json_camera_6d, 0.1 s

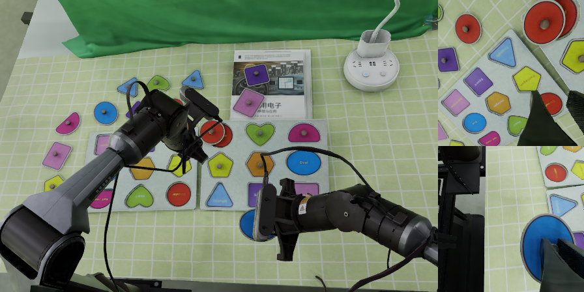R 83 148 700, -52 29 81, 11 -91 39, 12. L -77 -2 792, 5 23 97, 74 64 -19, 34. Camera 837, -12 -41 -90
{"right": {"position": [0.083, 0.148, 0.700], "rotation": [-0.851, -0.287, -0.441, 0.106, -0.914, 0.391], "gripper": 0.012}, "left": {"position": [-0.077, -0.002, 0.792], "rotation": [0.667, -0.733, 0.135, 0.743, 0.641, -0.192], "gripper": 0.034}}

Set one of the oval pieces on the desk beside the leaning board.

{"right": {"position": [0.059, 0.171, 0.754], "rotation": [-0.901, -0.059, -0.430, -0.113, -0.925, 0.364], "gripper": 0.007}, "left": {"position": [-0.070, -0.003, 0.814], "rotation": [0.689, -0.712, 0.135, 0.724, 0.665, -0.184], "gripper": 0.032}}
